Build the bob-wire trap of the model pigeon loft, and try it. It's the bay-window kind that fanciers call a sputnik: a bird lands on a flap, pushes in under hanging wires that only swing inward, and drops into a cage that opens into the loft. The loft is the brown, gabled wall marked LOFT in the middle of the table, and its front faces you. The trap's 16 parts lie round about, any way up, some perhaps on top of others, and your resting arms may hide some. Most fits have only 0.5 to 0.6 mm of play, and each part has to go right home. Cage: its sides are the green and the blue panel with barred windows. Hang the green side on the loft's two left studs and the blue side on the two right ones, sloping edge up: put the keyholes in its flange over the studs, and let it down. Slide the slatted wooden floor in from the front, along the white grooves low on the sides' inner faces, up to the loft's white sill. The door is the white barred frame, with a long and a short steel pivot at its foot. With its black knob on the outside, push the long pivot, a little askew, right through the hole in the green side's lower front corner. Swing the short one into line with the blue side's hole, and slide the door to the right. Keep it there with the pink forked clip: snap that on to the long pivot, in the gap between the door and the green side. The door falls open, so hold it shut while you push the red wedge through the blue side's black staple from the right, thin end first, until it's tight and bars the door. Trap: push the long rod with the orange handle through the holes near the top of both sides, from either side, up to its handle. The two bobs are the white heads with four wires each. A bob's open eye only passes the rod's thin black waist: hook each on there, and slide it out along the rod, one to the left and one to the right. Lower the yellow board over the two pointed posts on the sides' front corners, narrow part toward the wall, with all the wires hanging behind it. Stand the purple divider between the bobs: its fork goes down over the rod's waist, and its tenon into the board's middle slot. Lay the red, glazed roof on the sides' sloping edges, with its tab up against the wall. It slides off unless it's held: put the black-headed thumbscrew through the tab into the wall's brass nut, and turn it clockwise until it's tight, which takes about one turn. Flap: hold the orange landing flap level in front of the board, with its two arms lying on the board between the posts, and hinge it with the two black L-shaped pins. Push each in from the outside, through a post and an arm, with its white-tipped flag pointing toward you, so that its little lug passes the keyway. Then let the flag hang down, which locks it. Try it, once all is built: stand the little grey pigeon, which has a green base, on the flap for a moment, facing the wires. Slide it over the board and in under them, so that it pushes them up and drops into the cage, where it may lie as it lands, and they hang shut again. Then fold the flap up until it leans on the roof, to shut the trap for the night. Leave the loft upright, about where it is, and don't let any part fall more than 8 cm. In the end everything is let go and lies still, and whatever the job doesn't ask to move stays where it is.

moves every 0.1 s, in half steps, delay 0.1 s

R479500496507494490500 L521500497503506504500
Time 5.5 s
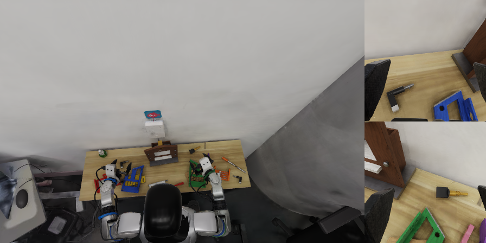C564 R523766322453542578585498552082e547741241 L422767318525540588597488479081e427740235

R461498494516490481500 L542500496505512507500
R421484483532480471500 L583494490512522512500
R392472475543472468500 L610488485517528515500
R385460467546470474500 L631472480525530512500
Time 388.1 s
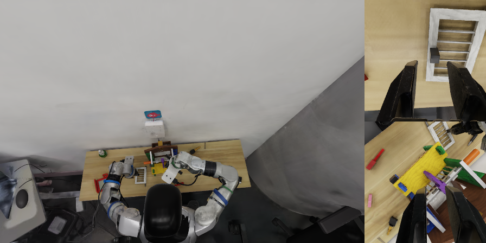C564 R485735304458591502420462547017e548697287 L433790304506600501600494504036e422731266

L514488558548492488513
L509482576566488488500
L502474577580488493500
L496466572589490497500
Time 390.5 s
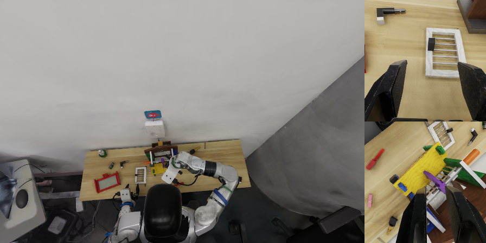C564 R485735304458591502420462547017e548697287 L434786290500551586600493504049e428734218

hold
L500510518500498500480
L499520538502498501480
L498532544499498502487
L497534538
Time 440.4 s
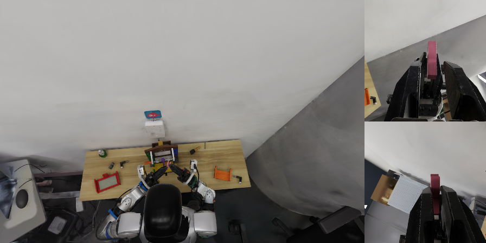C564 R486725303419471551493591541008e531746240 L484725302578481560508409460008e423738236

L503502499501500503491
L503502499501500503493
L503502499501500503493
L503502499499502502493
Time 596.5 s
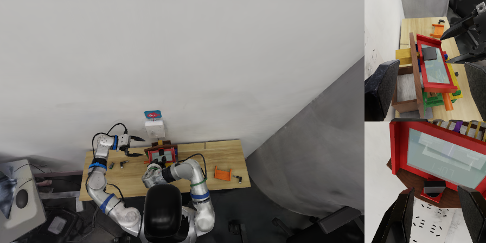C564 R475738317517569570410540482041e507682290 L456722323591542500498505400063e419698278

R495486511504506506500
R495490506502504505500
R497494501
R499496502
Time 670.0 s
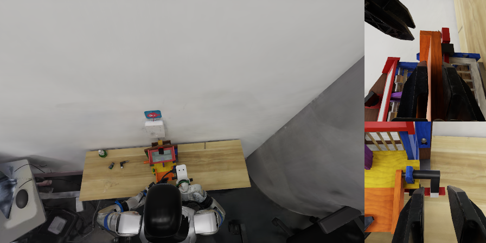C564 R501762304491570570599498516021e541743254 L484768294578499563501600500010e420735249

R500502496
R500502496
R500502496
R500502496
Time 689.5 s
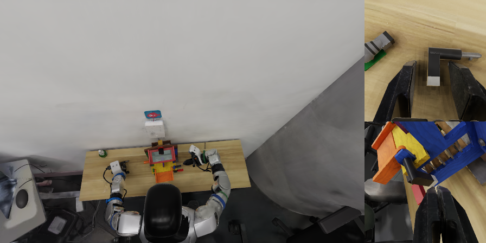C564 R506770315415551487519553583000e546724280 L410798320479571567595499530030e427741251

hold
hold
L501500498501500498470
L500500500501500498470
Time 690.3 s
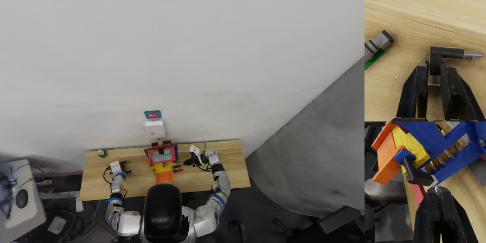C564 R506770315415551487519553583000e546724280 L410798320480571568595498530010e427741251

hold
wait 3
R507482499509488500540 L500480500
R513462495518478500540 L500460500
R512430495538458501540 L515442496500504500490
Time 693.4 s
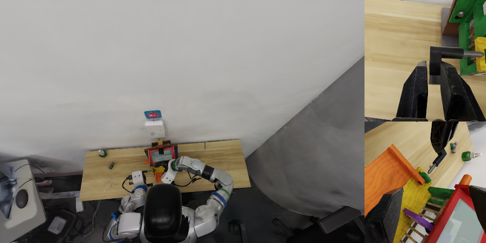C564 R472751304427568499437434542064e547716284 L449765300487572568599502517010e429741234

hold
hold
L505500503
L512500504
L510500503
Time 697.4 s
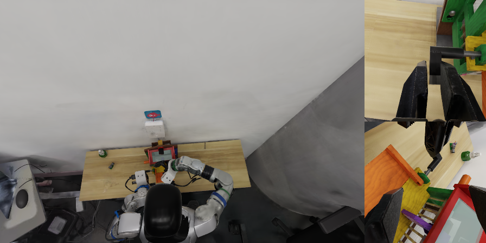C564 R472751304427568499437434541064e547716284 L452765300488572568599501516011e431743236

L490496497
L493496496
L493498496
L496500496
L496500500
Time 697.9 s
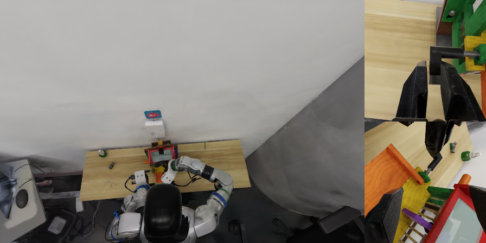C564 R472751304427568499437434541064e547716284 L452765300488572568599501517011e431743235

L496502503
L498500504
L498496504
L499496502
L503496499
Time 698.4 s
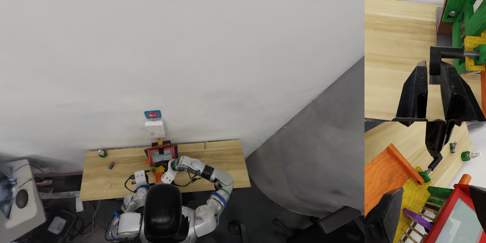C564 R472751304427568499437434541064e547716284 L452765300488572568599502516011e431743235

L504498500
L508500502
L506500501
L506500501
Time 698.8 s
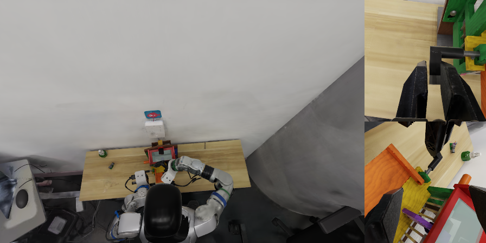C564 R472751304427568499437434541064e547716284 L452765300486572568598502517011e431743236

L504500502
L504500502
L504500502
L504500502
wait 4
L504500500
L508500502499500502490
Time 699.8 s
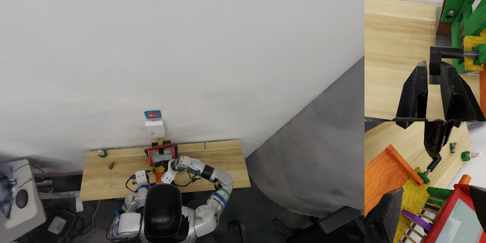C564 R472751304427568499437434541064e547716284 L453765300487572568599502517011e432744236

L510500503
L508500502
L508500502
L508500502
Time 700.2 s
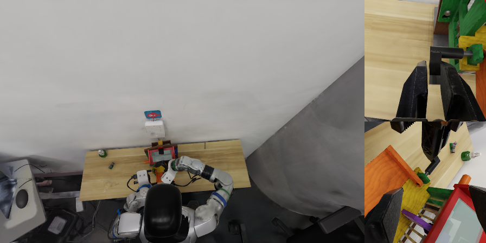C564 R472751304427568499437434541064e547716284 L455765301486572568599503517011e433744237

L506502501
hold
hold
hold
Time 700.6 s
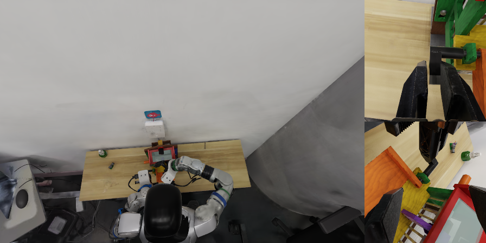C564 R472751304427568499437434541064e547716284 L456765301487572568599502517011e434745238

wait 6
L500500500
L502500501
L505500503
L508500502
L506500501
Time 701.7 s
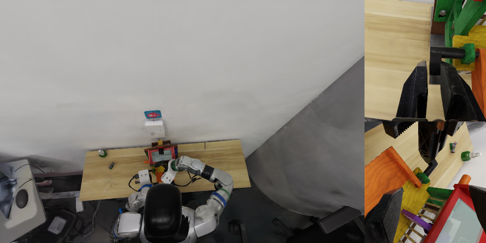C564 R472751304427568499437434541064e547716284 L457765301486572568598503517011e435745238

hold
hold
hold
L502500501498500499514
L502500501498500499512
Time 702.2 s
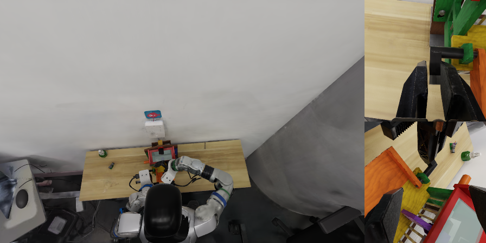C564 R472751304427568499437434541064e547716284 L456765301486572568598503517012e435745239

L500500500498500499509
L499504497
L499504497
L497502496
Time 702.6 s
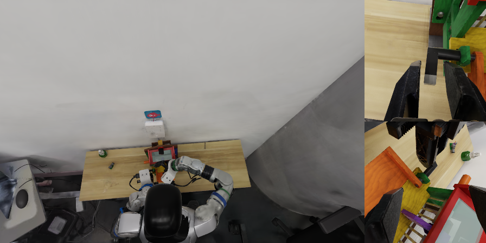C564 R472751304427568499437434541064e547716284 L457765301486573567598503517021e435746239

L499492488
L502482479
L505474476
L507472477
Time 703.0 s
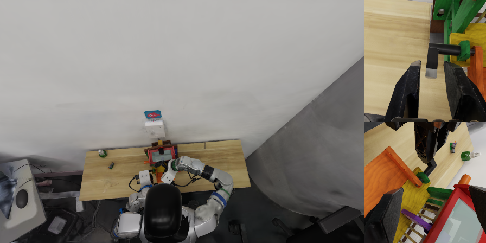C564 R472751304427568499437434541064e547716284 L457762298486573567598503517021e435745238

L505482485
L504492493
hold
hold
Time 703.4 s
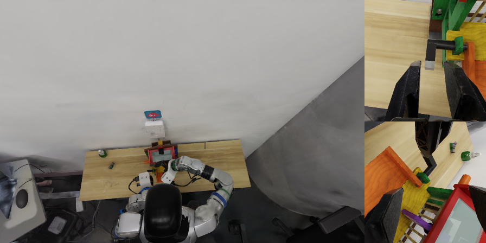C564 R472751304427568499437434541064e547716284 L458761297486573567598503517021e436746237

hold
L497498496500498487479
L496496496500496473479
L490484488498492450490
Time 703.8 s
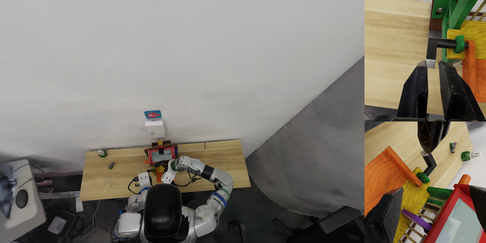C564 R472751304427568499437434541064e547716284 L457761296492575566598494519000e433743233

L487472485500490433500
L493470487498488428500
L502470496500488428500
L501480507501488445500
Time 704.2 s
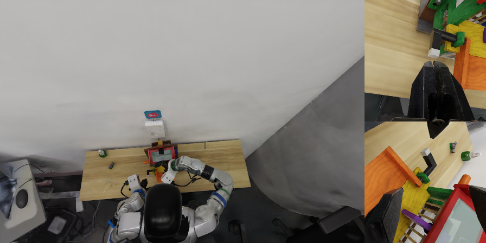C564 R472751304427568499437434541064e547716284 L456758293516575564588460524000e429739227

L495496511498488459500
L493500510500492478500
L495502506500494491500
L495500502
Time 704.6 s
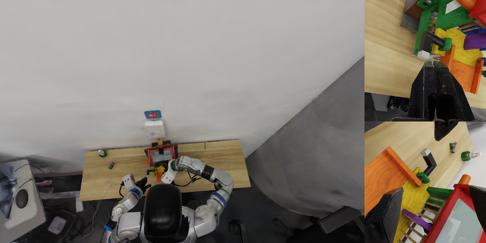C564 R472751304427568499437434541064e547716284 L455757294526571565579445528000e429738224

L495500502
L496502500
L496502500
L496502500
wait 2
L500508509
L503516517
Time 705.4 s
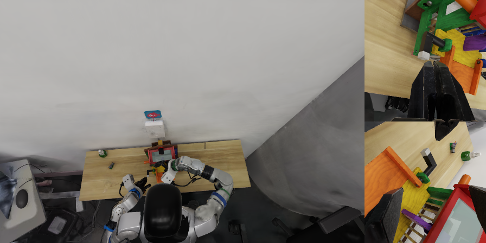C564 R472751304427568499437434541064e547716284 L455758295525571566578445529000e429738225

L507522521
L511524519
L508518511
L507516504
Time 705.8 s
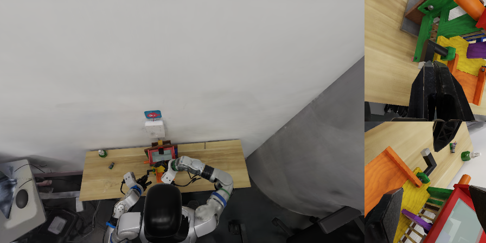C564 R472751304427568499437434541064e547716284 L455761298524571566578445530000e430740226

L508516502
L508512502
L507514499
L508514497
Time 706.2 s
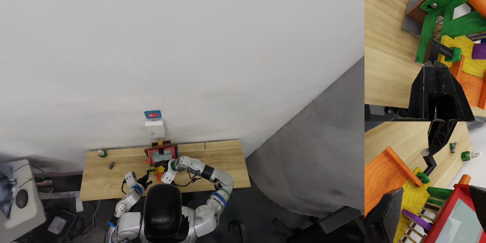C564 R472751304427568499437434541064e547716284 L456763299524571566578445530000e431740226

L509516496
L507514495
L506510496
L505506498
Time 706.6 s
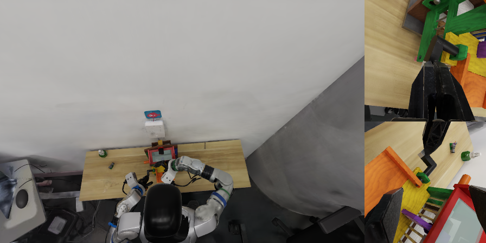C564 R472751304427568499437434541064e547716284 L456766298524571566578446530000e432741226

L507502499
L507500499
L507500499
L507500499
L505500498
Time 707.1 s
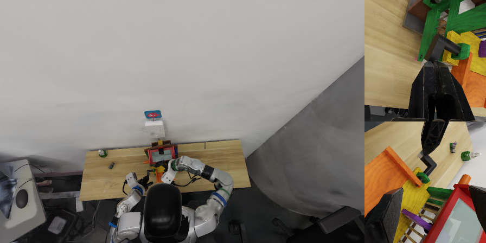C564 R472751304427568499437434541064e547716284 L457766298525571566578445530000e432741225

hold
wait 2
L500508504
L499520511
L496526516
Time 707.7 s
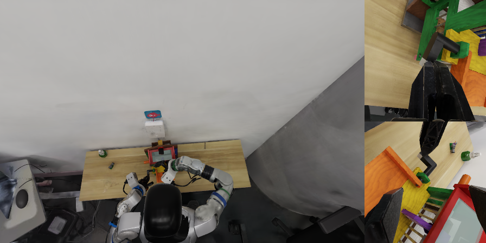C564 R472751304427568499437434541064e547716284 L457767299525571566579445529000e433741226

L496526518
L496518518
L496512518
L496506512
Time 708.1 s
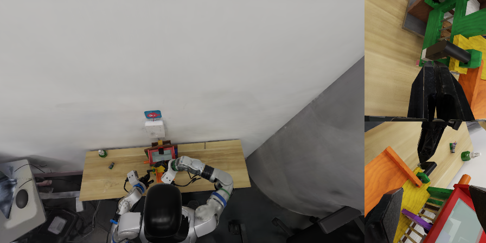C564 R472751304427568499437434541064e547716284 L457770302525571565579446529000e433742228

L496504504
L496496491
L495492484
L495488484
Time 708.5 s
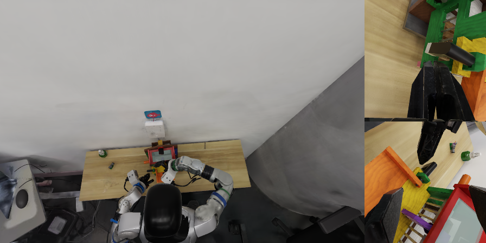C564 R472751304427568499437434541064e547716284 L456771300525572565579446529000e433741227

L493476483
L491468478
L492474485
L496484496
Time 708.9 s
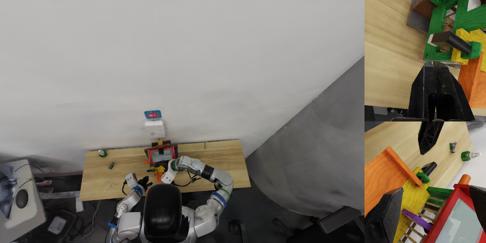C564 R472751304427568499437434541064e547716284 L455767297525572565579446529000e432740225

L497494501
hold
hold
hold
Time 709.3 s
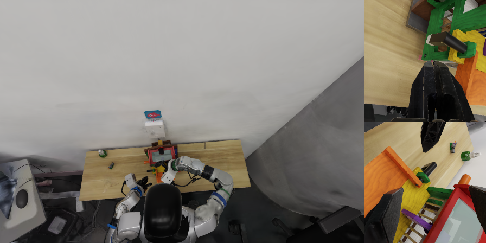C564 R472751304427568499437434541064e547716284 L455767297525571565579446529000e431740224

hold
hold
hold
hold
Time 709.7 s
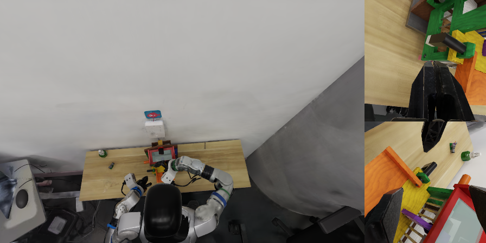C564 R472751304427568499437434541064e547716284 L455766297525571566579445529000e431739224

L498490490
L494482481
L479492483503506513540
L466508492504512524540
L439530501506526546532
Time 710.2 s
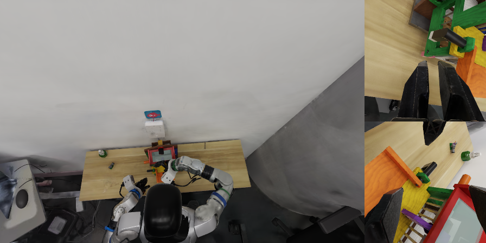C564 R472751304427568499437434541064e547716284 L452765294524572565582450526028e428736222

L413546504507534562513
L392554515505542572500
L381554528504548573500
L373550549503550571500
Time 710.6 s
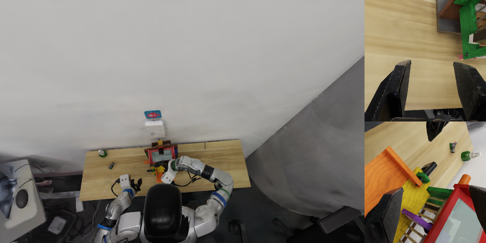C564 R472751304427568499437434541064e547716284 L437772297512577563599484500041e420731226

L369550558500550567500
L363544564492542565500
L357542563484536564500
L362542543473522558500
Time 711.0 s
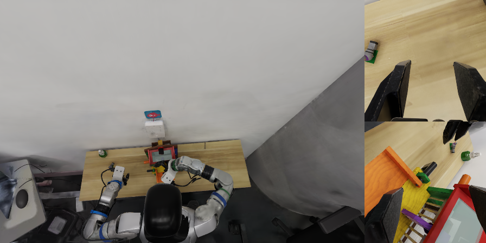C564 R472751304427568499437434541064e547716284 L415780310499581558592523469041e413725241

L369538529470514552500
L394530507471504541500
L410520498474500534500
L441510493483498521500
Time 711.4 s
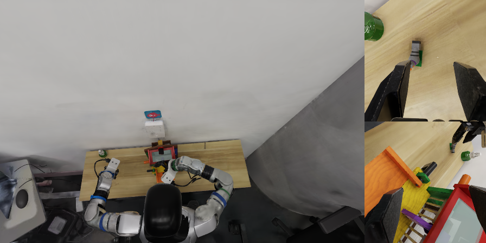C564 R472751304427568499437434541064e547716284 L401785312486588545585534459041e412724251

L460500496493498514500
L473494500498498508500
L479490505501498507500
L481488506502498505500
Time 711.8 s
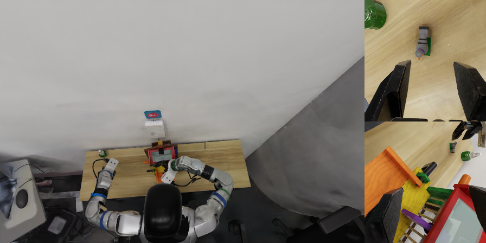C564 R472751304427568499437434541064e547716284 L399786311483589542584535458041e412724253

L482488509504498506500
L485490508504498506500
L490492506
L496494504
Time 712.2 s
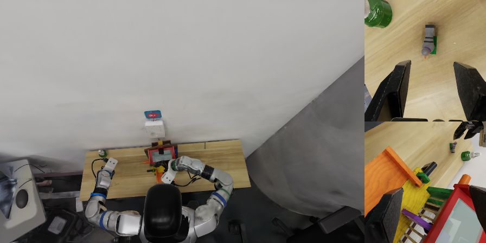C564 R472751304427568499437434541064e547716284 L397786312481589542583537459041e412724253

L496496503
hold
hold
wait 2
L496516507497500496490
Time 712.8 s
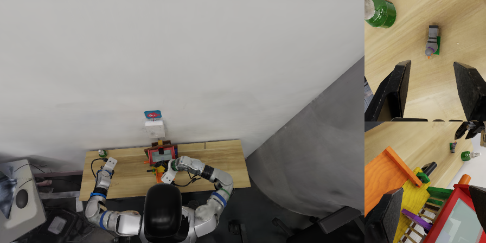C564 R472751304427568499437434541064e547716284 L397785313481588543583538460039e413724255

L493532514496500494490
L496534509495500493493
L496538500494500495500
L495532502495500497500
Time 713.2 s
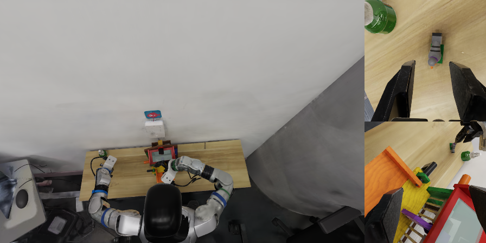C564 R472751304427568499437434541064e547716284 L395788315483589542585535460031e415726258

L501530503
L497528496
L499526497
L504524502
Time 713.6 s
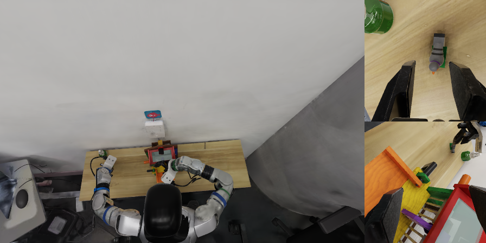C564 R472751304427568499437434541064e547716284 L394792317483589542585535461031e418728262

L500520500
L503522499
L500522500
L503518499
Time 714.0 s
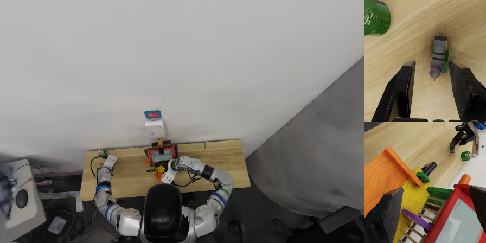C564 R472751304427568499437434541064e547716284 L394794318483589542585535461031e419729264

L501512494
L505508494
L506508496
L506508496
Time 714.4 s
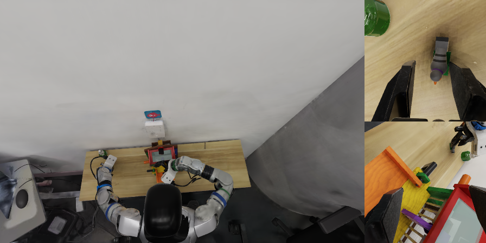C564 R472751304427568499437434541064e547716284 L394795318483589542585535461031e421729266

L504508496
L506506496
L504502500
L504502500
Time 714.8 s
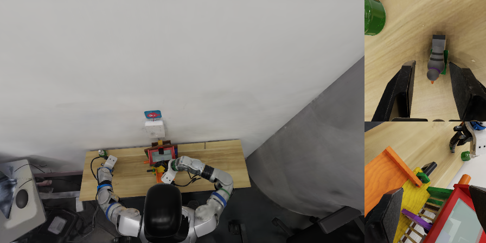C564 R472751304427568499437434541064e547716284 L394796317483590541585534459031e421730266

hold
hold
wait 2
L500500500500500500479
L500500500500500500479
